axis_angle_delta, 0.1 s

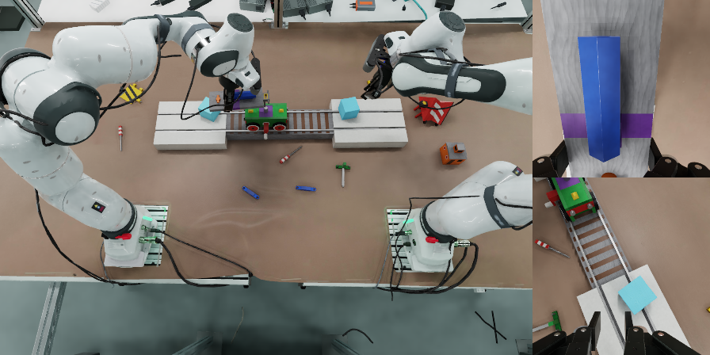R 406 -301 262, 12 29 -95, 91 -41 -1, 29. L 406 180 212, -1 23 -97, -100 -7 0, 77. Camera -248 14 1157, 36 2 -93, 1 -100 -2

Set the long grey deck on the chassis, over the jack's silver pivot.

right position: 0.0 0.0 0.0; gripper: 2.8
left position: 1.5 -8.4 -0.9; rotation: 0.60 0.01 -0.80 2.4; gripper: 3.7
